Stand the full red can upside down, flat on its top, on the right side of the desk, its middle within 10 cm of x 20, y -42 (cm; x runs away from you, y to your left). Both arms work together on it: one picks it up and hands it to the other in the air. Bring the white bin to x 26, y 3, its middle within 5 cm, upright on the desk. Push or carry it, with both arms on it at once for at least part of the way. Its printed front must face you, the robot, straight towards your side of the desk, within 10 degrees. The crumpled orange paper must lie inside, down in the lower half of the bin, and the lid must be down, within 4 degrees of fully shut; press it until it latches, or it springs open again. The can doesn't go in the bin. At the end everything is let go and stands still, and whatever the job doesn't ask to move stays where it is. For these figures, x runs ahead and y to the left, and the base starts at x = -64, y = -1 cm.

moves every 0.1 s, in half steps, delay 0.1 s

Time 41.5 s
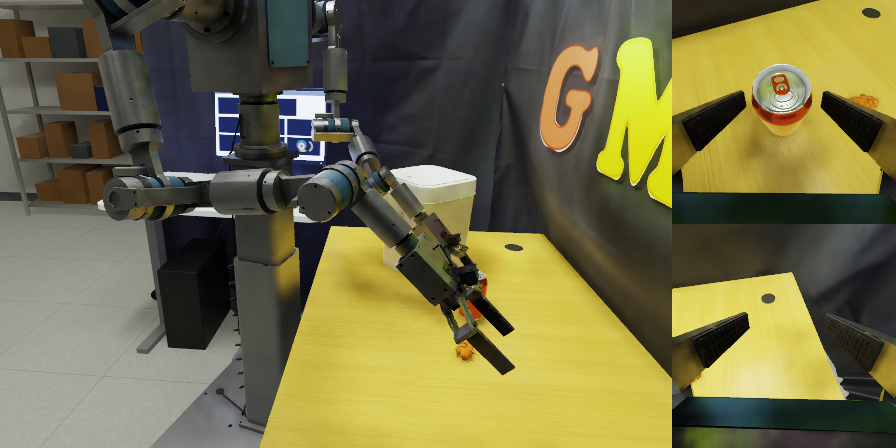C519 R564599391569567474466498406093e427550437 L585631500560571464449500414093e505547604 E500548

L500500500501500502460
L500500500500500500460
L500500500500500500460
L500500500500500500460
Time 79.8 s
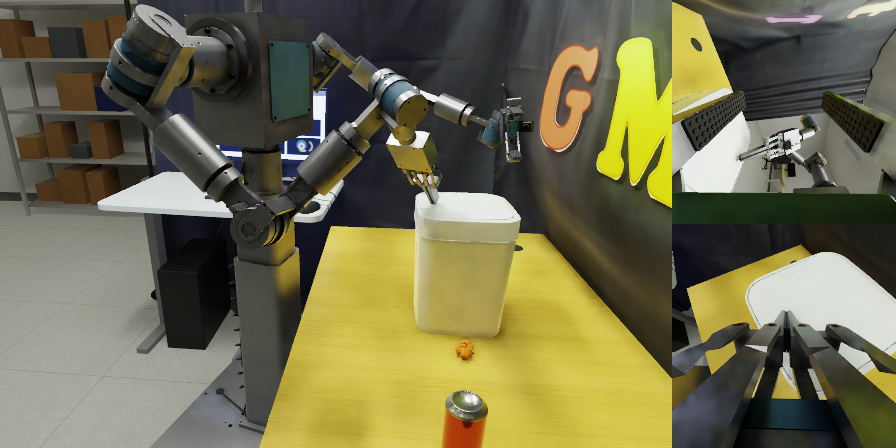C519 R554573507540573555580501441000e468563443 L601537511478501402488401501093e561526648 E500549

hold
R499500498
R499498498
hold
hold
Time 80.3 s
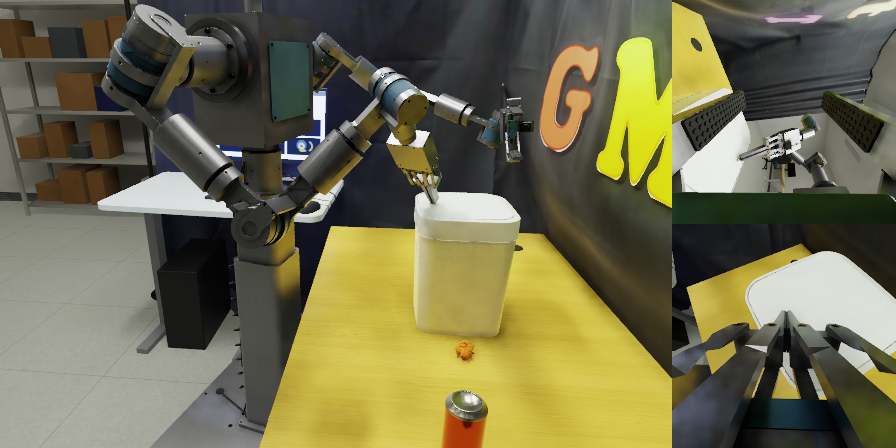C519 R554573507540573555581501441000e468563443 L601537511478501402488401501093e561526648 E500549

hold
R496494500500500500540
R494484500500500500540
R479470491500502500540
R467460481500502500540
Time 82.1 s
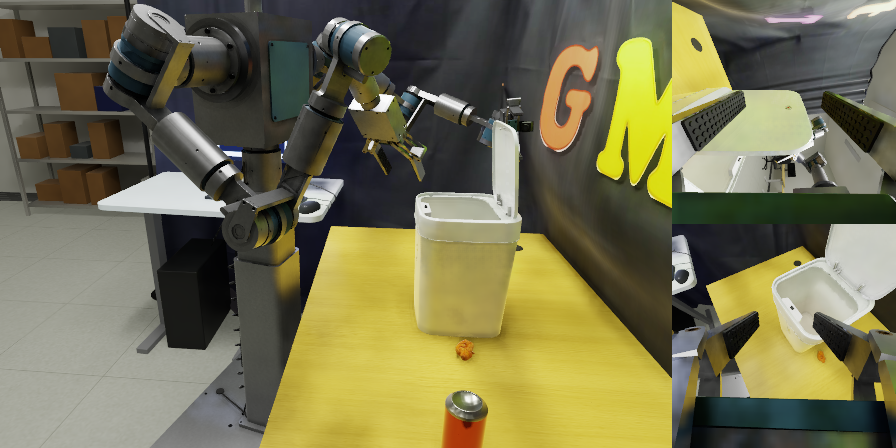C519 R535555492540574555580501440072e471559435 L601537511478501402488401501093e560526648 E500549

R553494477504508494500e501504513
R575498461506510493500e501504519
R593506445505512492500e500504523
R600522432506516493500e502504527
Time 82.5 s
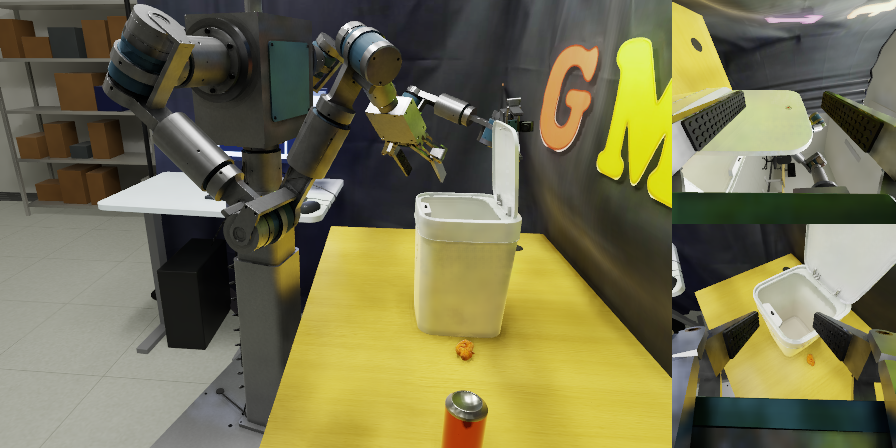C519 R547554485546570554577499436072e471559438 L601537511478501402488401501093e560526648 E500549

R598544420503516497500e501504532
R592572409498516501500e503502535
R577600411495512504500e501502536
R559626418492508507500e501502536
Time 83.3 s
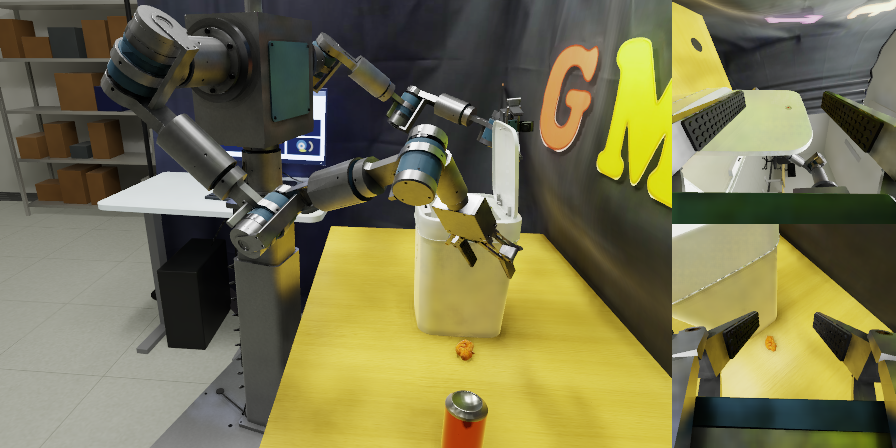C519 R574597453547577542570496429072e471559451 L601537511478501402488401501093e561526648 E500549

R462646506491482516500e498500529
R457626516492480514500e499500524
R459600522494482511500e497500520
R467572521495486508500e497500514
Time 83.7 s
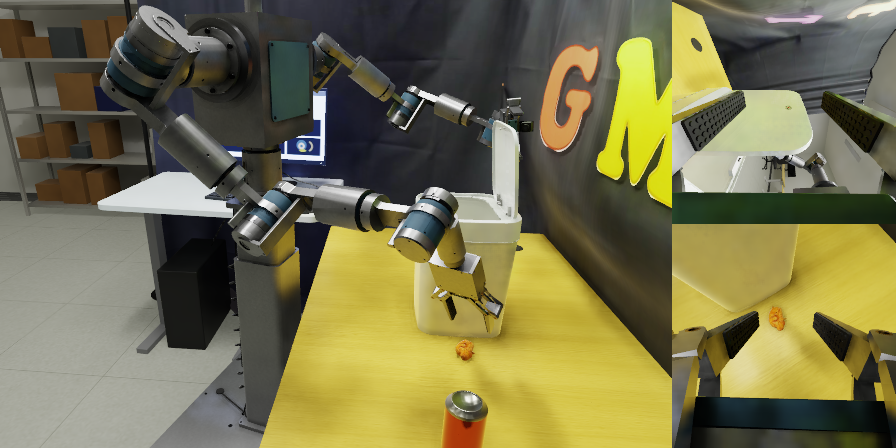C519 R566626454533585542580499440072e471559457 L601537511478501402488401501093e561526648 E500549

R482542513497490503500e498500507
R493516505e499500503
hold
hold
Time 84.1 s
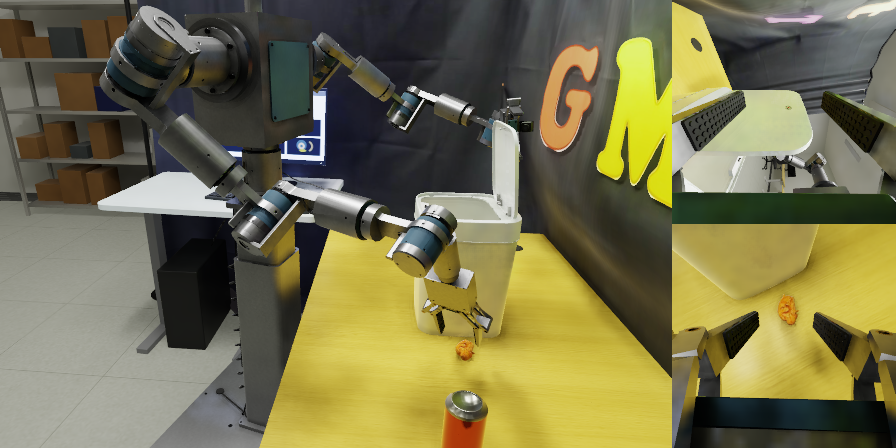C519 R563634457528586542583500444072e471559458 L601537511478501402488401501093e561526648 E500549

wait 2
R507516506e502498499
R519548523e505496496
R527568537e506496493
R521558533e506496493
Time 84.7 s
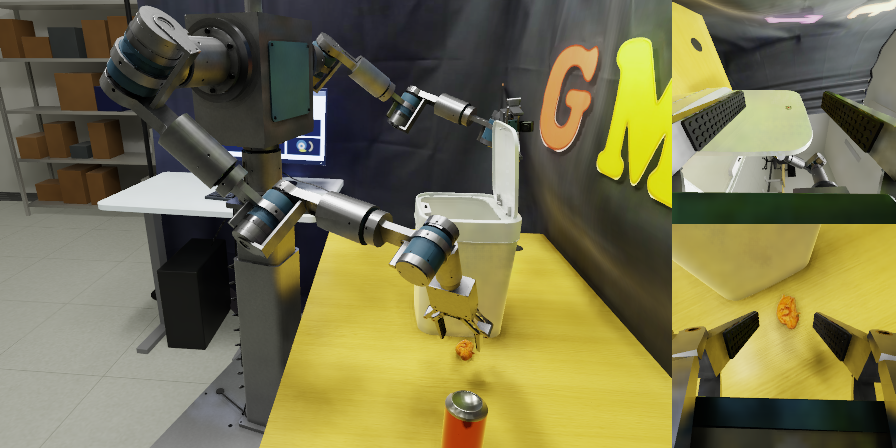C519 R565641461528586543583500445072e471559458 L601537511478501402488401501093e561526648 E500549

R509526514e503498497
R503504501
hold
hold
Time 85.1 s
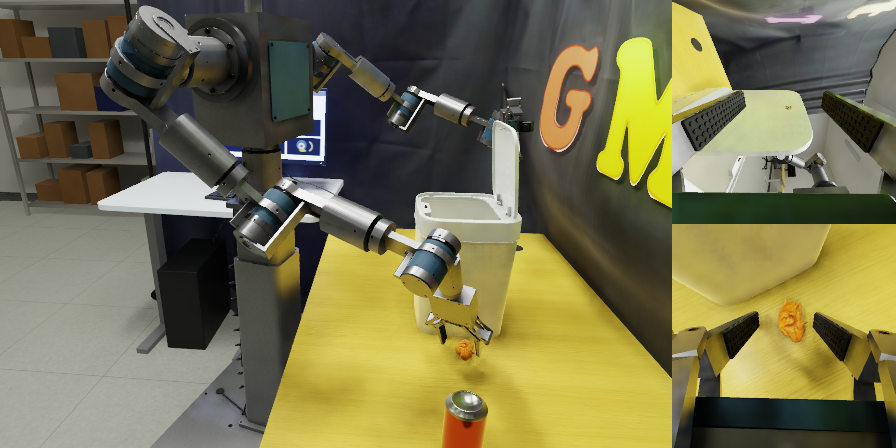C519 R567646465528586543584501445072e472558458 L601537511478501402488401501093e561526648 E500548

hold
hold
R500500500500500500460
R501500502500500500460
R500500500500500500460
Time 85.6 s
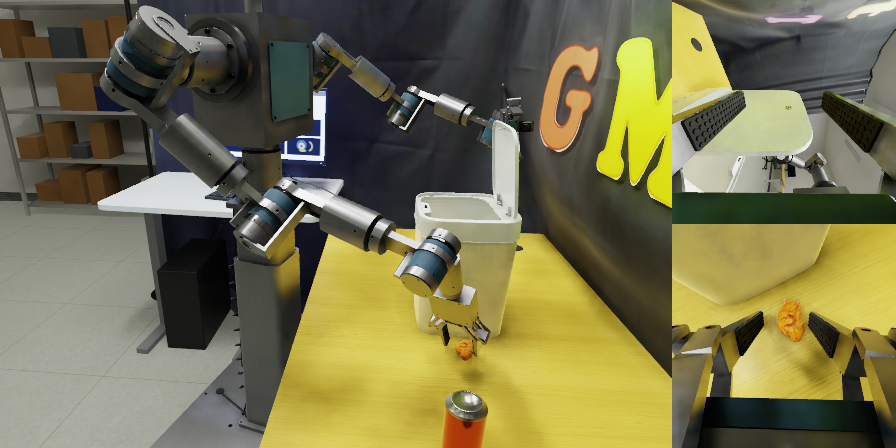C519 R567646465528586543583501445051e472558458 L601537511478501402488401501093e561526648 E500548

R500500500500500500460
R500500500500500500471
R500500500500500500471
R500502500500500500471
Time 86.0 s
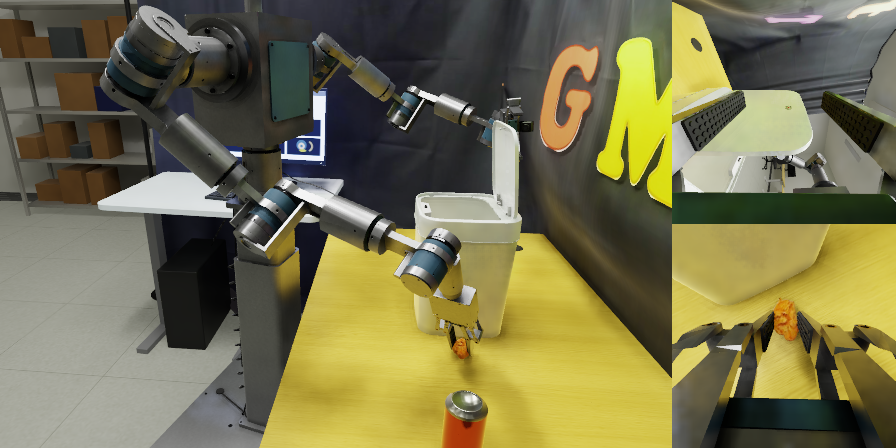C519 R567646464528586543583501445030e472558458 L601537511478501402488401501093e561526648 E500548

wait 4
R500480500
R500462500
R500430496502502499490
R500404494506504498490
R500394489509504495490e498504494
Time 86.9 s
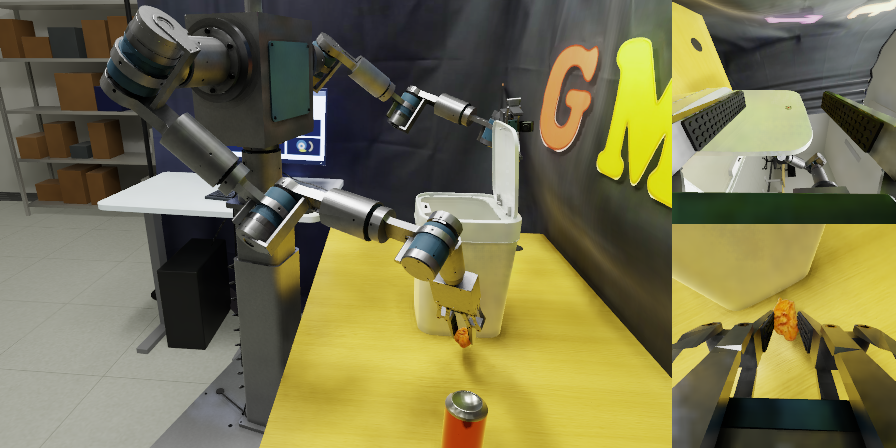C519 R566635463529586543582501443030e472558459 L601537511478501402488401501093e561526648 E500549

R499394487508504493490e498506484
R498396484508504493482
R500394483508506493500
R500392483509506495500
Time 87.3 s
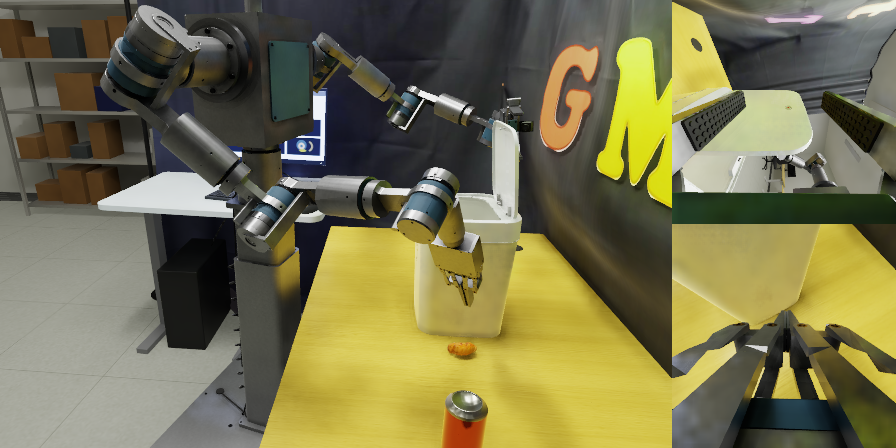C519 R566612460534581547581501441000e473557458 L601537511478501402488401501093e560526648 E500549

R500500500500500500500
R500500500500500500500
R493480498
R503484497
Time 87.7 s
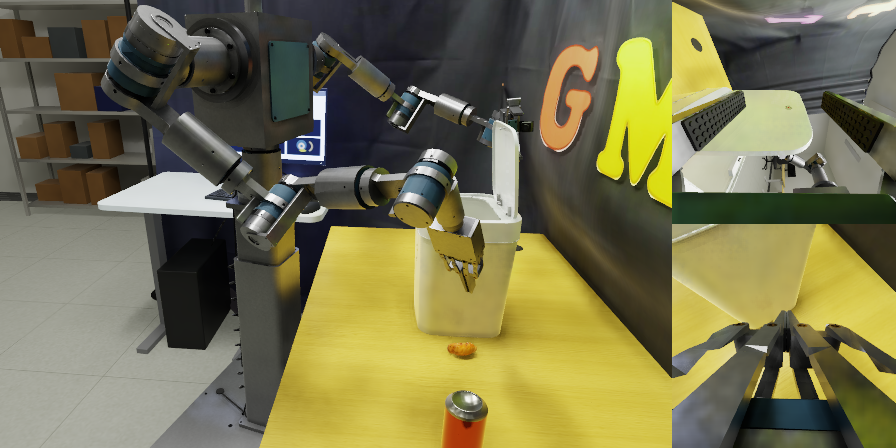C519 R566604459536580548580501440000e474556458 L601537511478501402488401501093e560526648 E500549

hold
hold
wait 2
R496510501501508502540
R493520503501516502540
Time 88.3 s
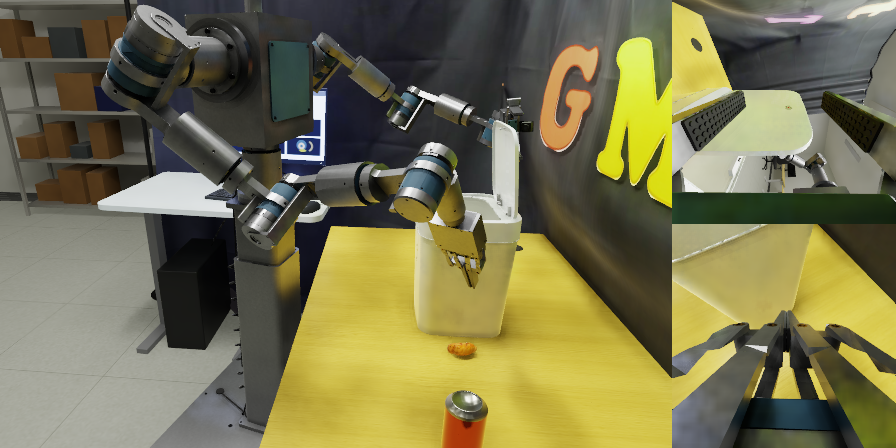C519 R567603458537579548579501438004e474556458 L601537511478501402488401501093e560526648 E500549

R491526505501520502540
R491528505501520504533e464532512
R493528505501520504520e463532503
R492526501501516502510
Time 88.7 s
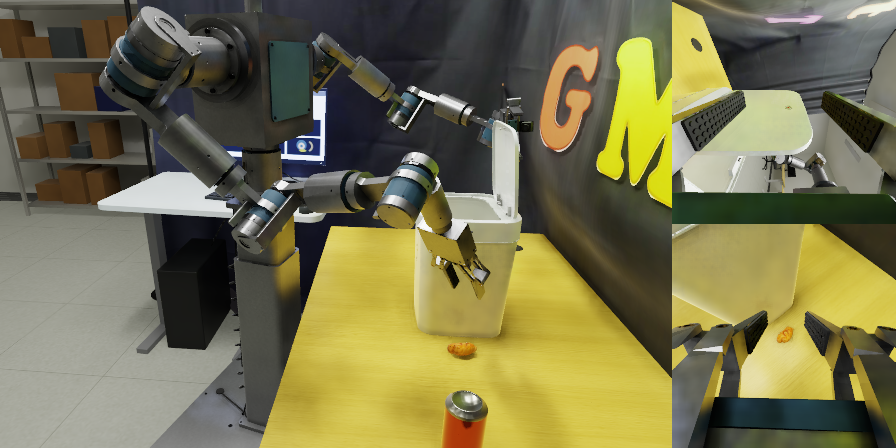C519 R565608460541580544569504428055e468561463 L601537511478501402488401501093e560526648 E500549

R493524503501516502500
R493526503501518504500
R491528504501520504500e461528504
R493524505503518501500e459530494
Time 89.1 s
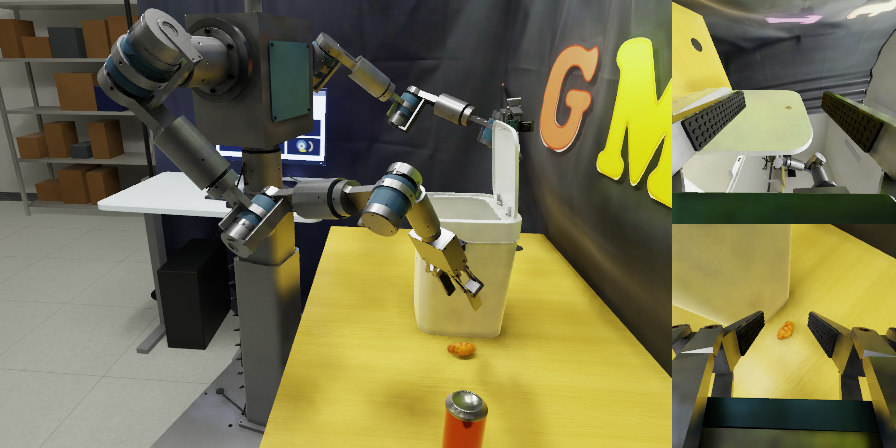C519 R564614460545581538558506419060e462565466 L601537511478501402488401501093e560526648 E500549

R492526501501516502500
R492526501501518504500
R491528504501520504500
R493524505501518502500e464522495
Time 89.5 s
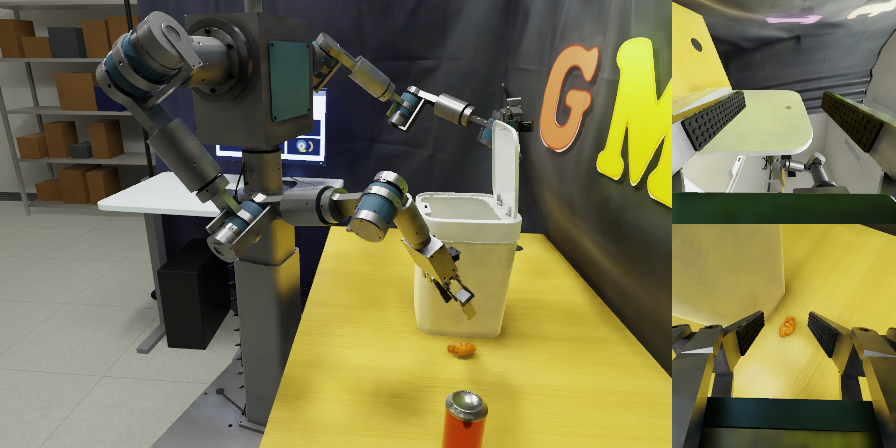C519 R562619460548581533546508412060e455569468 L601537511478501402488401501093e560526648 E500549

R493522505501516502500e462524485
R490526497501516502500
R493522503501514502500
R493520505501514504500e475512497
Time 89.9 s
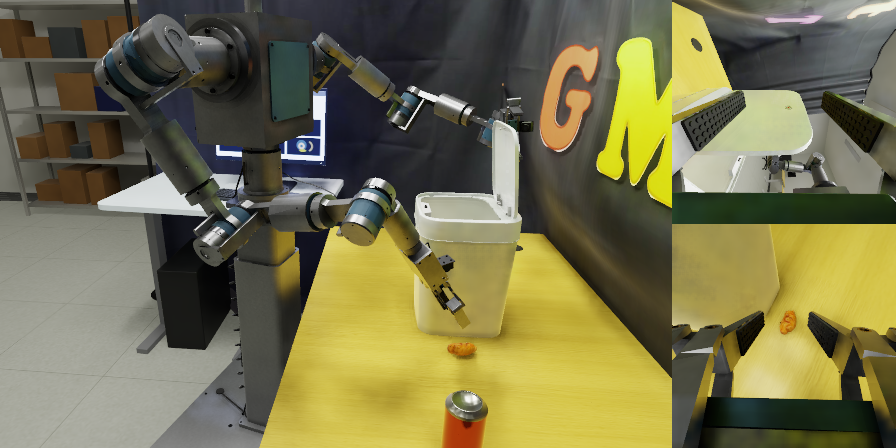C519 R560624460551582527534510406060e448572469 L601537511478501402488401501093e560526648 E500549

R494516502501512502500e475514484
R495518498498510501500
R496516501501510502500
R494514502501510502500e485508489
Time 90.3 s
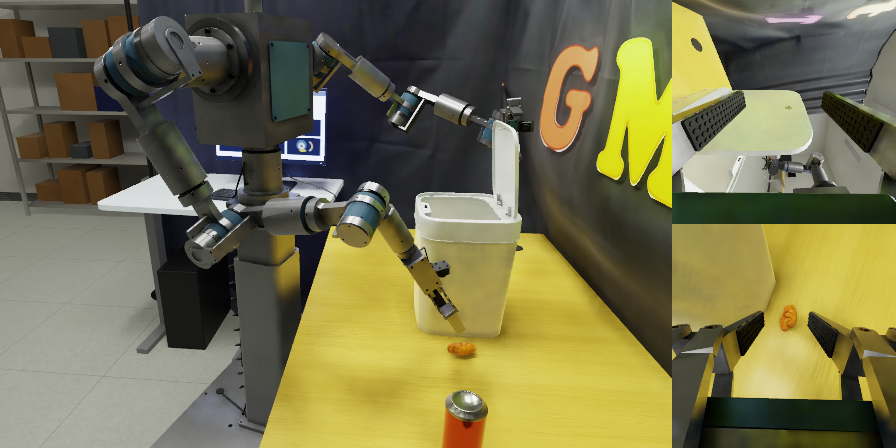C519 R559627461552583523525511404060e444574469 L601537511478501402488401501093e560526648 E500549

R496512501501508502500e482512481
R496512500501506502500
R497510499500508500500
R498508501500506500500
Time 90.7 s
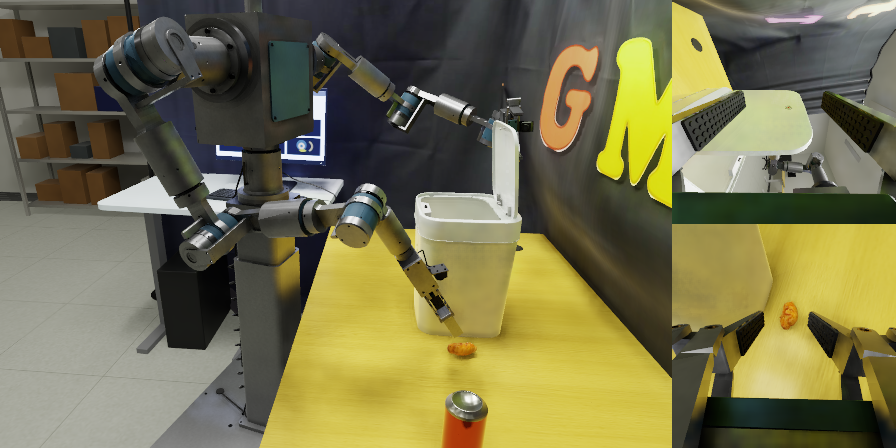C519 R559630461552583520518512402060e441576468 L601537511478501402488401501093e560526648 E500549

R498508501501504502500e490508480
R498508501501506502500e488510475
R497508499
R498504501500502500500
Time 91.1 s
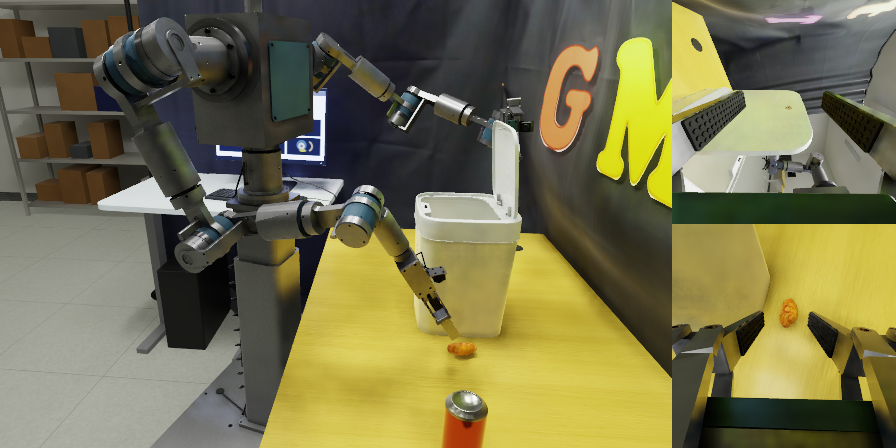C519 R558631462552583518514512402060e439577466 L601537511478501402488401501093e560526648 E500549

R498504501500504500500
R498506501500506500500e491506488
R498508501e492506484
R498508501500504500500
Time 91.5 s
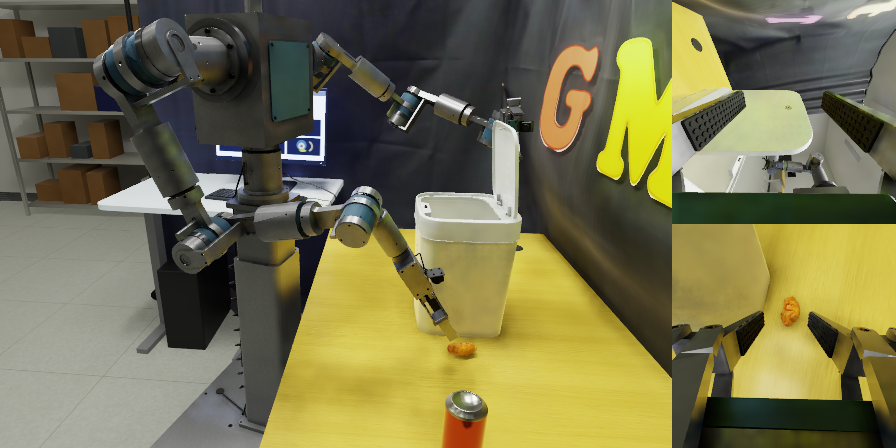C519 R558632462552583517511513401060e438577466 L601537511478501402488401501093e560526648 E500549

R498508501501506502500
R498508501501504502500
R498506501500504500500e493504488
R498504501e492506484
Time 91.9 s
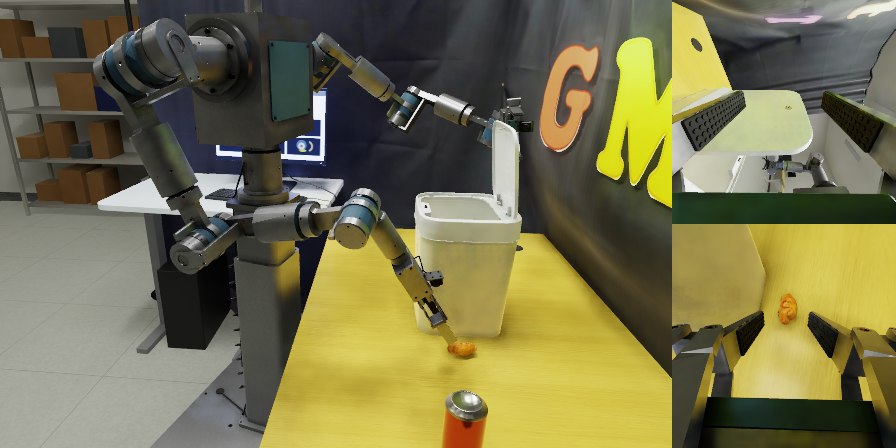C519 R557634462552584515508513401060e437578465 L601537511478501402488401501093e560526648 E500549

R499502498
R499500498
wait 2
R503504501500502500500
R504506500
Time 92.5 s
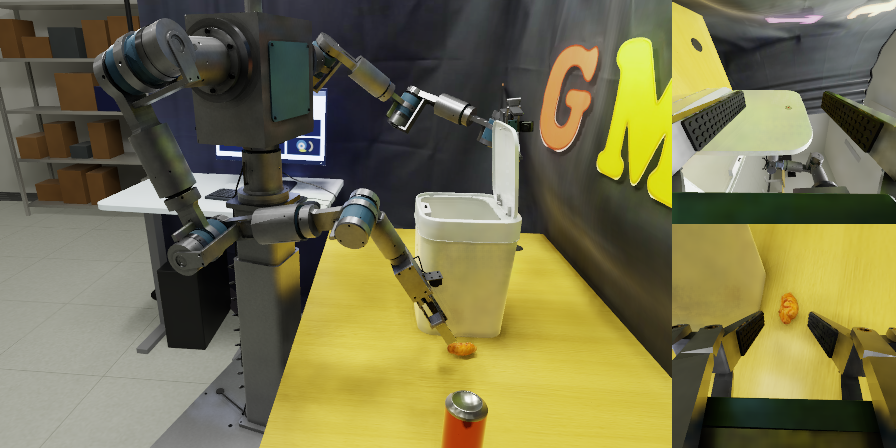C519 R557634462553584514507513401060e436578464 L601537511478501402488401501093e560526648 E500549

R504504500
R504504500
R504506500
R503504501e502502484
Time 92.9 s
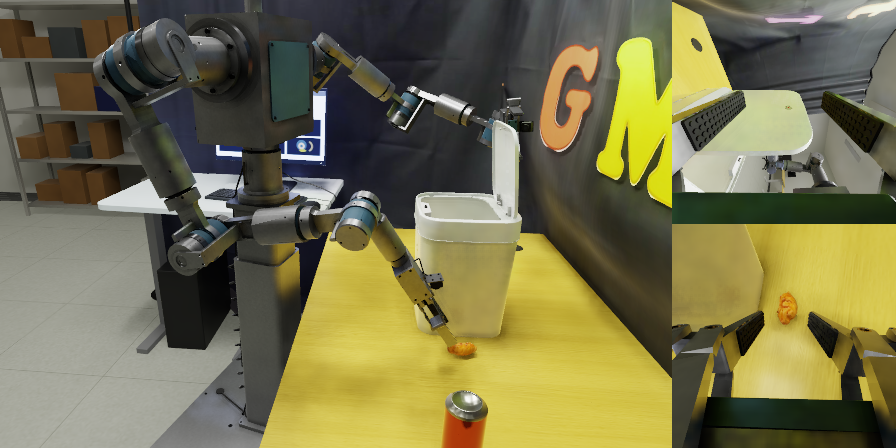C519 R558635462553584514506513401060e436578464 L601537511478501402488401501093e560526648 E500549

R503504501e502502482
R504504499
R504504500
R506506500
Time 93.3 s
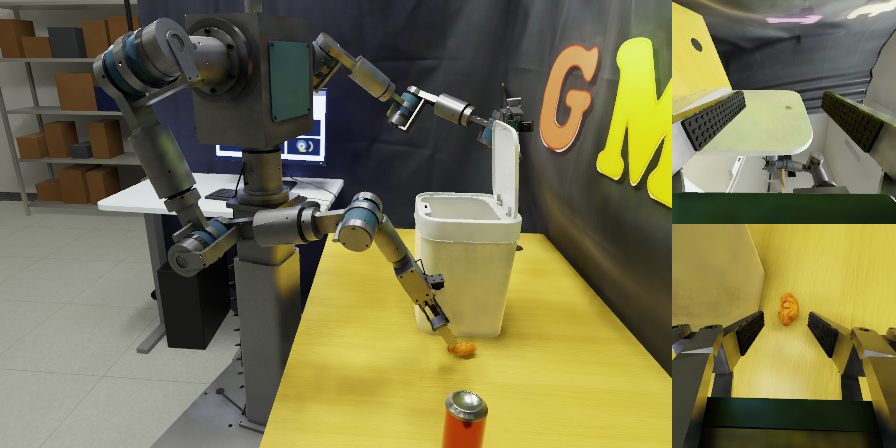C519 R559636462553584514506513401060e436578462 L601537511478501402488401501093e560526648 E500549

R504506500
hold
R503502501
R504504500
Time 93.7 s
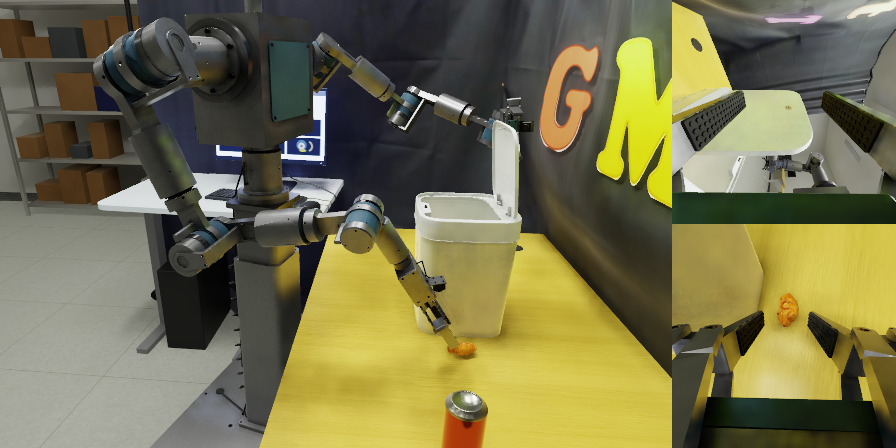C519 R559637462553584514506513401060e437578462 L601537511478501402488401501093e560526648 E500549

R504506500e503500486
R504506500e505502485
R504506499
R504502499
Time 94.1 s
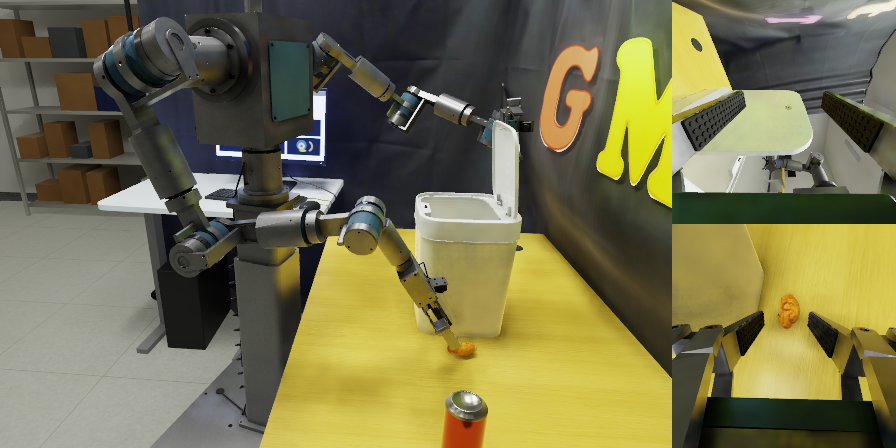C519 R560638463553584514506513401060e437578460 L601537511478501402488401501093e560526648 E500549

R504502500
R504506500
R504506500
R504504500
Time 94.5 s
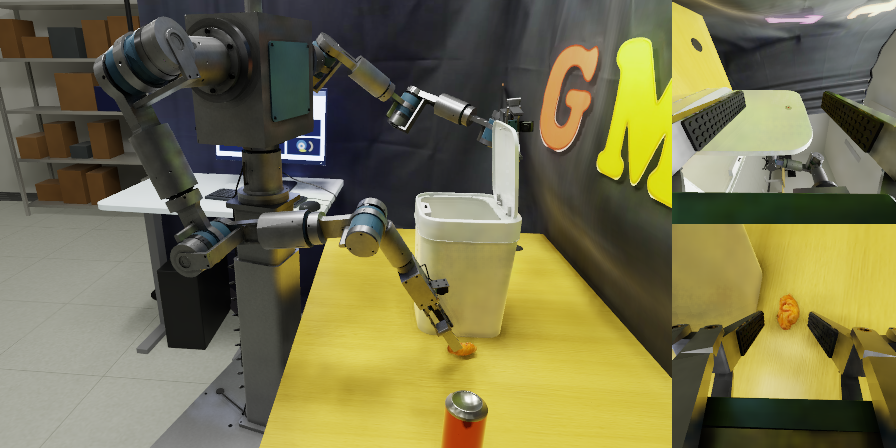C519 R561639463553584514506513401060e438578460 L601537511478501402488401501093e561526648 E500549

R504504500
R503504501
R503504501
R504504500
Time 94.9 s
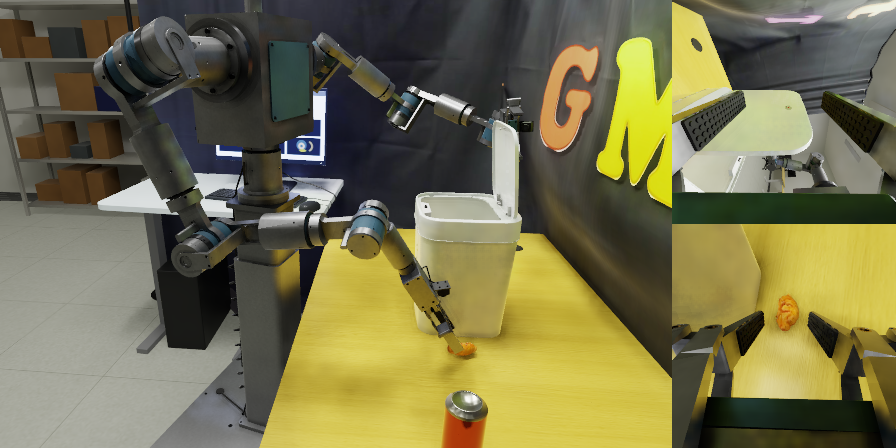C519 R562640462553584514506513401060e438578460 L601537511478501402488401501093e561526648 E500549

R504504500
R504504500
R504506500
R503504501e504500488
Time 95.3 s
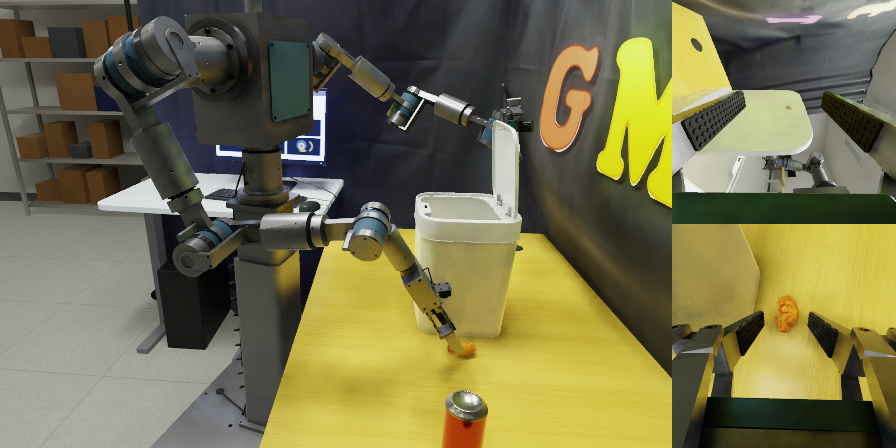C519 R563641462553584514505513401060e439578460 L601537511478501402488401501093e561526648 E500549

R503504501e504500488
R504504500
R504504500
R504506500
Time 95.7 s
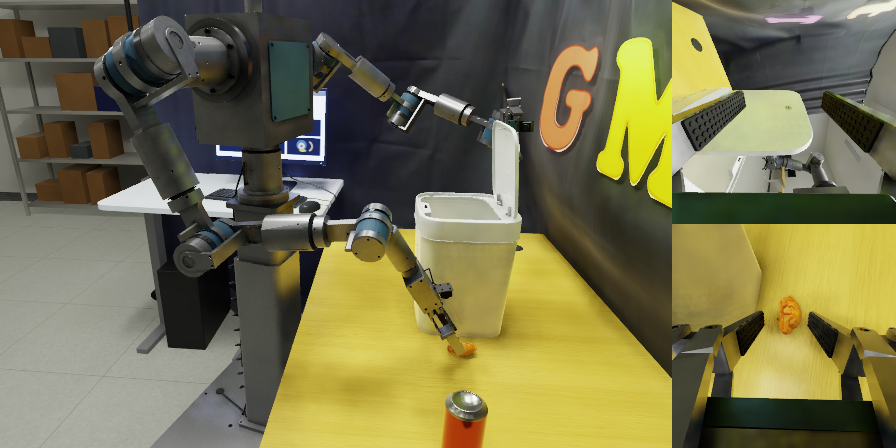C519 R563642463553584514506513401060e440578459 L601537511478501402488401501093e560526648 E500549

R504506500
R504502500
R503502501
R504504500
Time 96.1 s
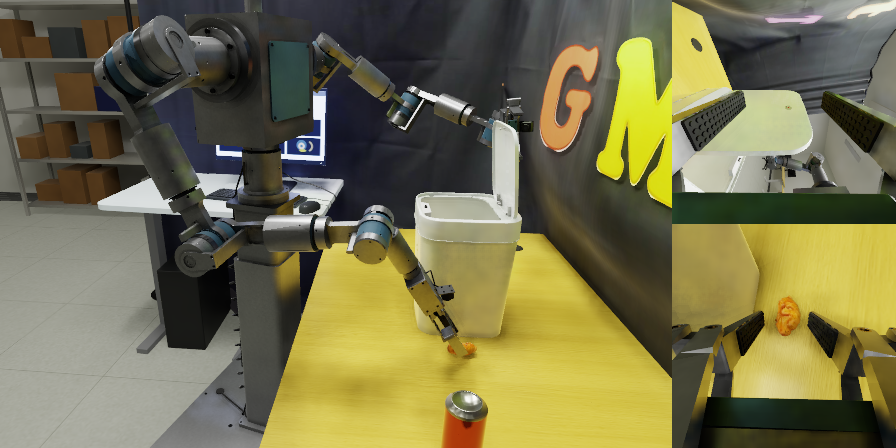C519 R564643463553584514506513401060e440578459 L601537511478501402488401501093e560526648 E500549

R504506500
R504506500
R504504500
R503502501
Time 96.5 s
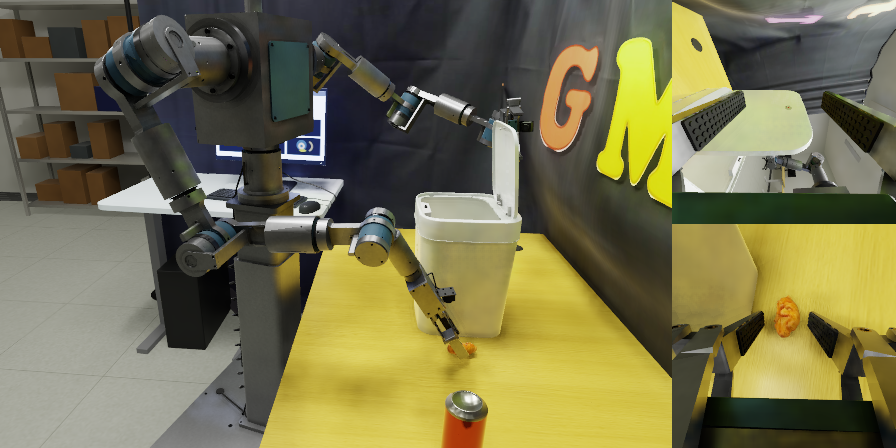C519 R565644463553584514505513401060e441577458 L601537511478501402488401501093e561526648 E500549

R503504501
R504506500
R505504502
R505504502
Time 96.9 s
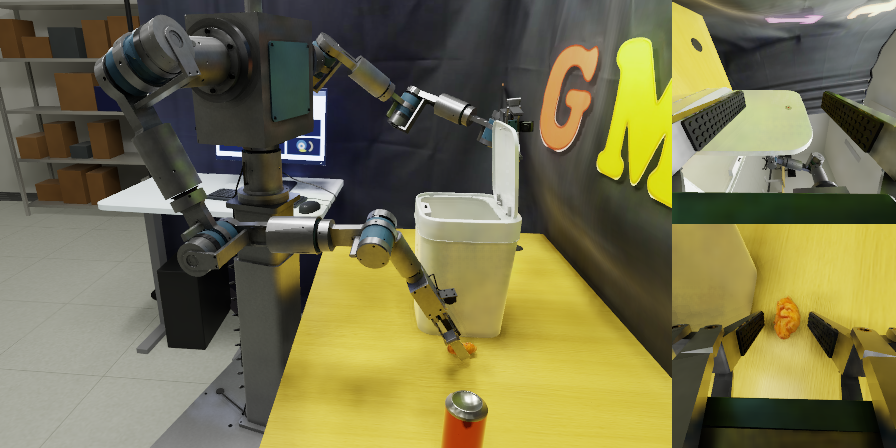C519 R566645463553584514505513401060e441577458 L601537511478501402488401501093e561526648 E500549

R504506500
R503504501
R501502502
R500504500e502500489
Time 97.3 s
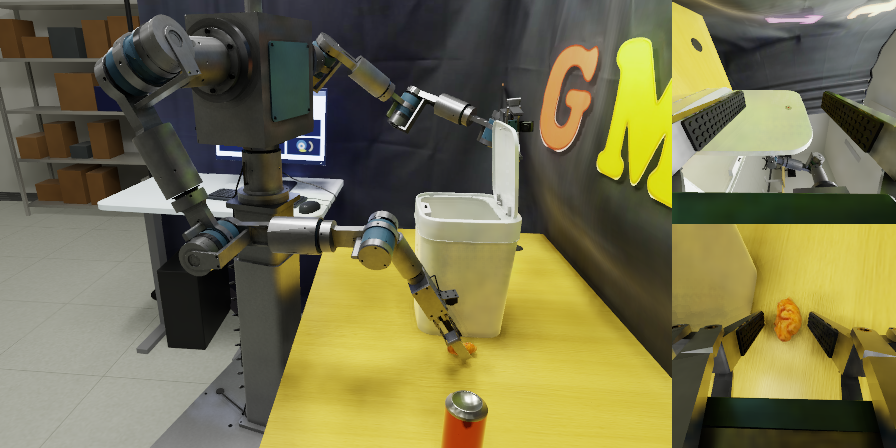C519 R567646464553584514505513401060e442577458 L601537511478501402488401501093e561526648 E500549

R500504500e502500489
R501504497
R502504499
R500506500
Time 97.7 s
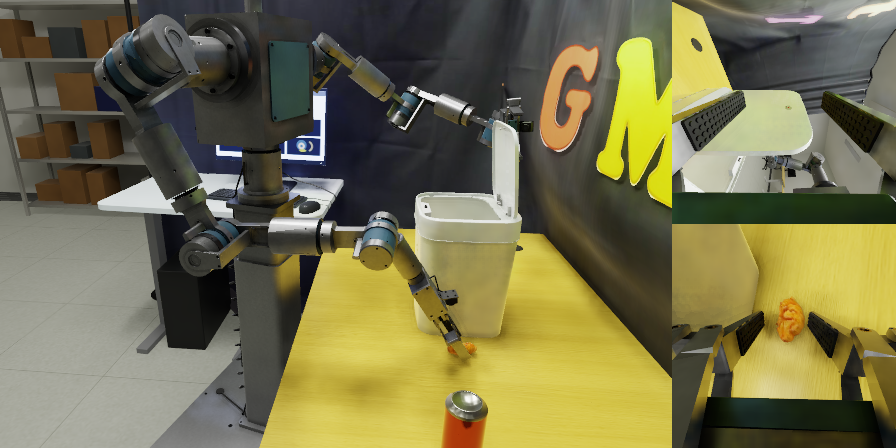C519 R567646464553584514506513401060e442577458 L601537511478501402488401501093e560526648 E500549

R499506498
R500500500
R500500500
hold
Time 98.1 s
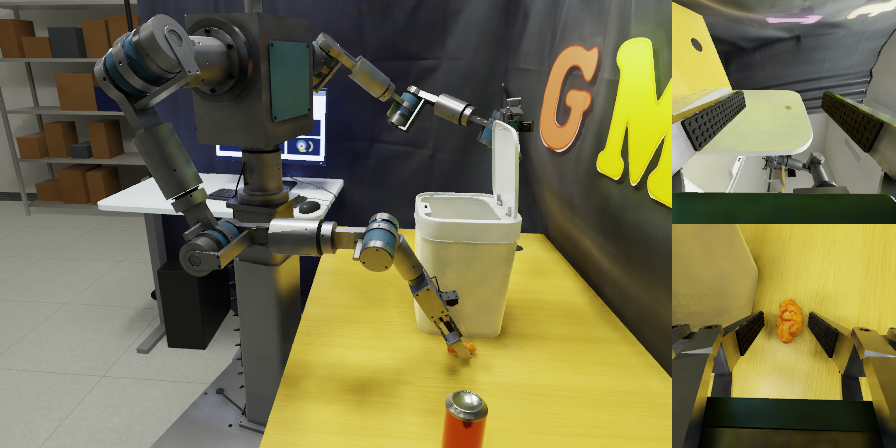C519 R567647464553584514506513401060e442577457 L601537511478501402488401501093e561526648 E500549

hold
R500496500
R500492500
R500494500
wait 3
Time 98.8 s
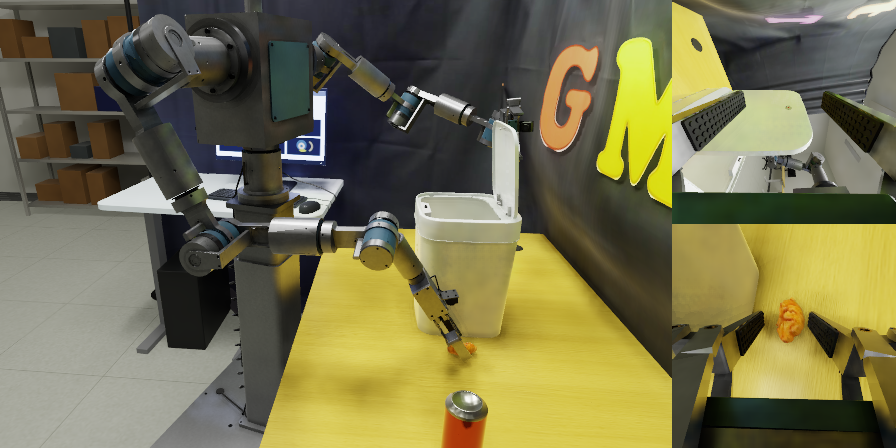C519 R567646464553584514506513401060e442577457 L601537511478501402488401501093e561526648 E500549

R500500500500500500460
R500500500500500500460
R500500500500500500460
R500500500500500500472
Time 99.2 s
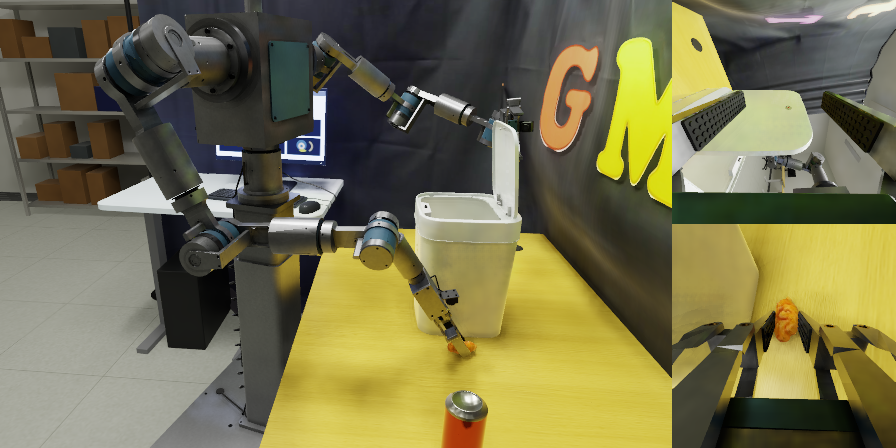C519 R567646464553584514506513401028e442577457 L601537511478501402488401501093e561526648 E500549

R500502500500500500474
R500502500500500500474
R500500500500500500474
R500500500500500500475
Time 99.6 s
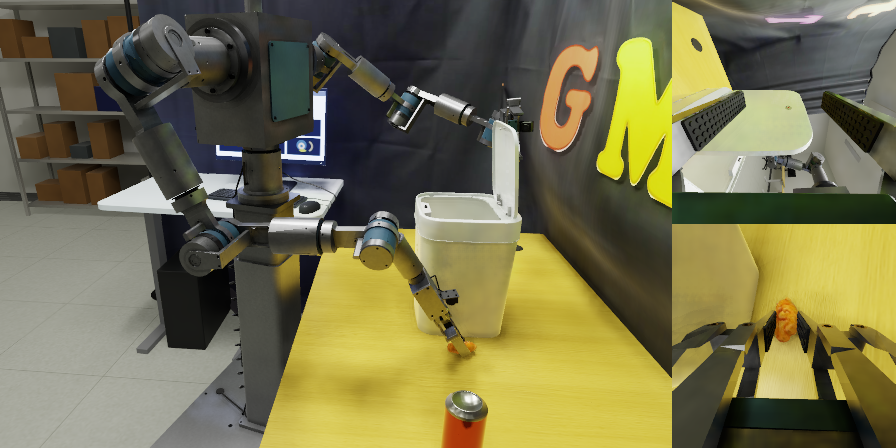C519 R567646464553584514506513401026e442577457 L601537511478501402488401501093e561526648 E500549

R500500500500500500475
R500500500500500500475
hold
R500480496
R499462492
R499430485499490498490
R498404484500482496490
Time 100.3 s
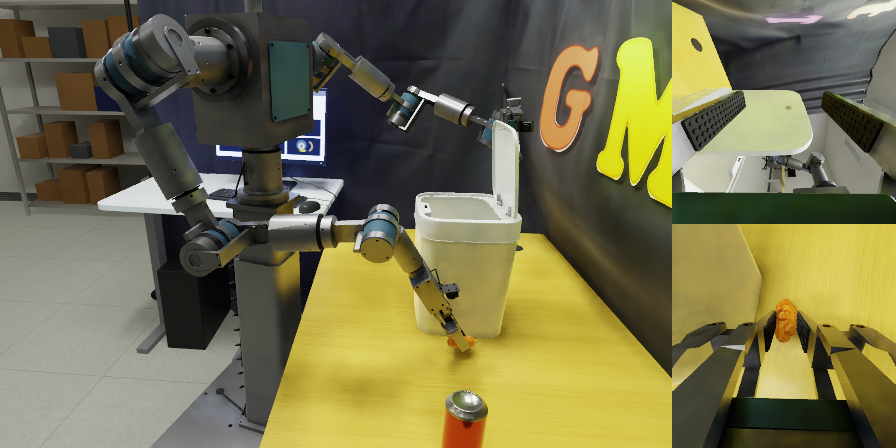C519 R567640464552584515508513401026e443577456 L601537511478501402488401501093e561526648 E500549

R499394481499474492490
R498396484498468490490
R500394483499468492490
R500390483499468492490e547476461
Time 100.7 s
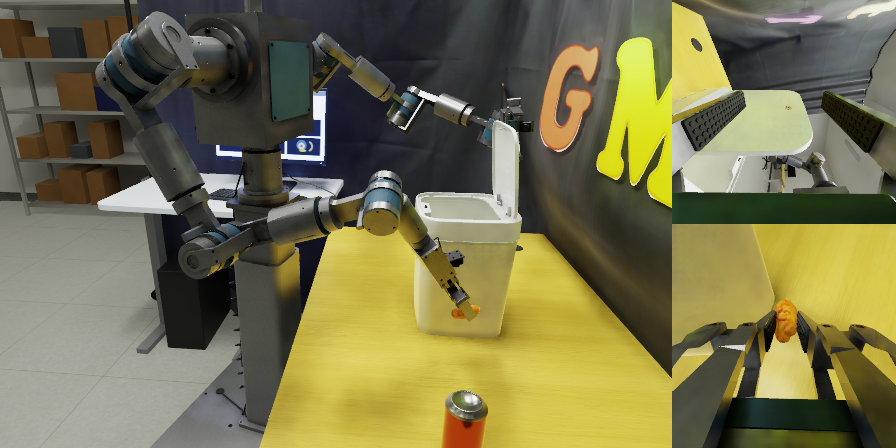C519 R566618460553581526529511405026e448575447 L601537511478501402488401501093e561526648 E500549

R500392483498468490490e549470464
R499390485498466490490
R499392485499466492490
R501390485499468492490
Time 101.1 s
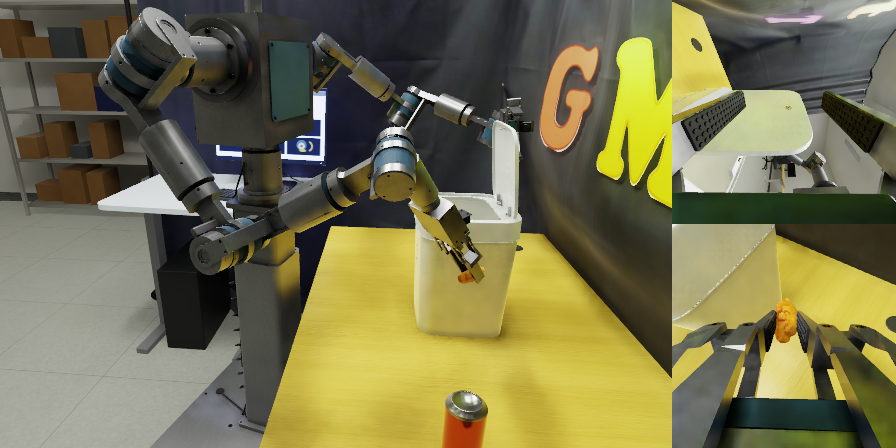C519 R566595457551577538553507415026e458568438 L601537511478501402488401501093e561526648 E500549

R504400511499474492490
R507410540500480494490
R508422565500484496490
R513426579500486496490
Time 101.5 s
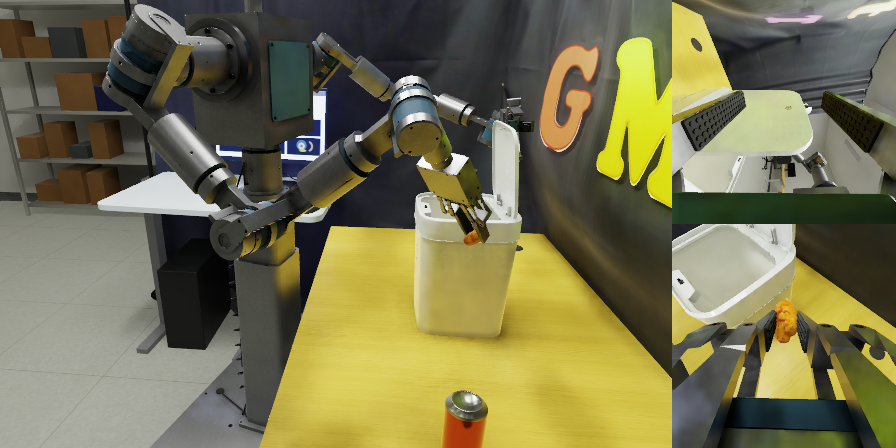C519 R567575461547575546567504426026e470559433 L601537511478501402488401501093e561526648 E500549

R512432587499488496490e548464548
R512434587499488496490e548464552
R513436589499490498490
R513438589499492498490
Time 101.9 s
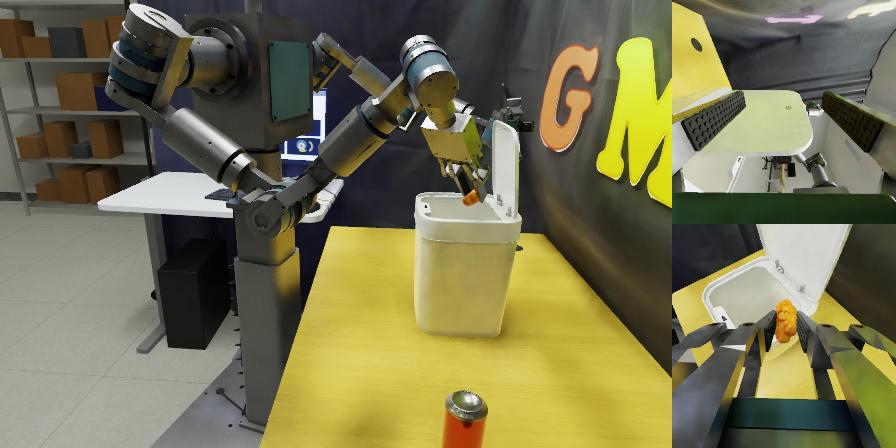C519 R569560479544574550574502432025e479551442 L601537511478501402488401501093e561526648 E500549

R509454567499492496490
R506470545
R502486523
R500496506
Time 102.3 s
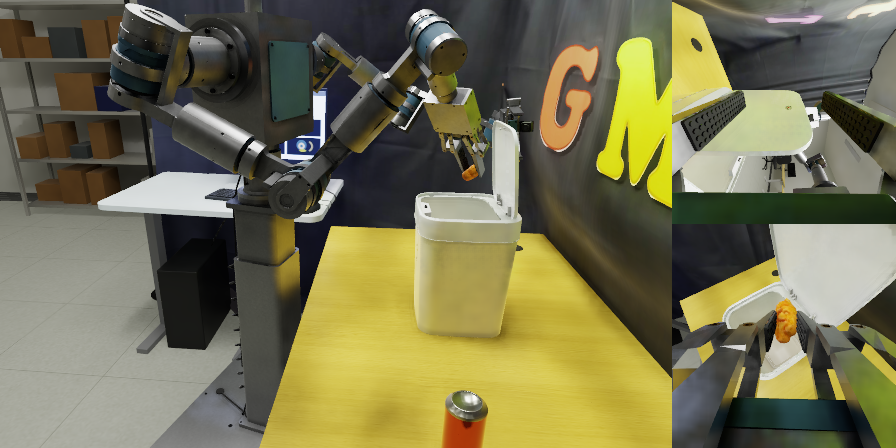C519 R571552492543574552576500435025e484545448 L601537511478501402488401501093e561526648 E500549

hold
hold
R504508505501500502490e501500502
R511528517501502508490e501500508
R524554534501506515490e501500515
